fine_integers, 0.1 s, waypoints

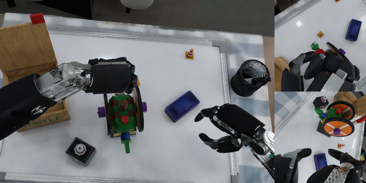R 361 -115 182, 7 69 -72, 73 45 51, 33, tips 16 18 147, -2 72 142, -6 41 89, -15 37 86, -37 37 81. L 451 87 242, 42 -19 -89, -47 -88 -4, 18, tips 40 25 134, 55 67 123, 45 47 85, 53 47 79, 68 35 63. Camera 133 65 881, 39 -3 -92, 12 -99 8
36132,-11531,18217,-11188,-24636,-10409,3261,1572,1757,14736,-168,7170,14155,-605,4053,8860,-1537,3735,8630,-3683,3673,8112,45115,8700,24249,28871,-7403,7091,1791,4027,2460,13431,5453,6725,12260,4456,4675,8461,5325,4691,7934,6767,3516,6255

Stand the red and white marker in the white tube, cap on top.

36114,-11529,18222,-11251,-24642,-10447,3783,1588,1884,14717,-158,7086,14130,-605,4053,8860,-1537,3735,8630,-3683,3674,8112,45042,8723,23418,28861,-7438,7046,0,4024,2455,13435,5450,6718,12257,4456,4675,8461,5325,4691,7933,6767,3516,6255
